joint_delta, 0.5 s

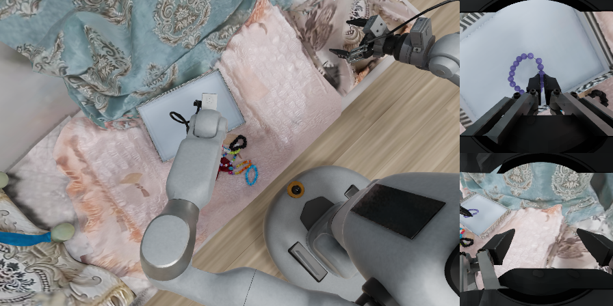R joints -104 44 58 127 46 -33 -6, 426 -339 280, 81 20 -55, 25 -97 1, 98. L joints -18 -64 89 -78 -92 37 -12, 552 81 63, 26 -16 -95, -73 -68 -9, 8. Camera 318 197 1143, 9 -8 -99, -69 -72 0

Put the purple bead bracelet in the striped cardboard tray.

L467462572544491462554493
